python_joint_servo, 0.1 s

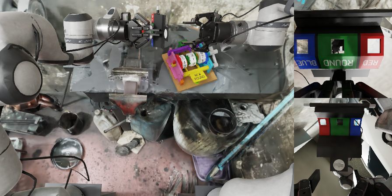R joints -31 35 23 -103 72 81 -4, 583 -134 326, -13 99 11, -66 0 -75, 66. L joints 12 43 -21 -95 -82 87 3, 598 -35 312, -19 -96 18, 66 1 75, 11. Camera 72 -2 922, 39 0 -92, 2 -100 1
right.servo_j([-0.540, 0.619, 0.408, -1.795, 1.253, 1.421, -0.070])
right.gripper.move(0.066)
left.servo_j([0.205, 0.746, -0.367, -1.662, -1.437, 1.522, 0.059])
left.gripper.move(0.011)

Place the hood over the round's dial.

right.servo_j([-0.549, 0.649, 0.403, -1.761, 1.238, 1.385, -0.049])
right.gripper.move(0.067)
left.gripper.move(0.000)
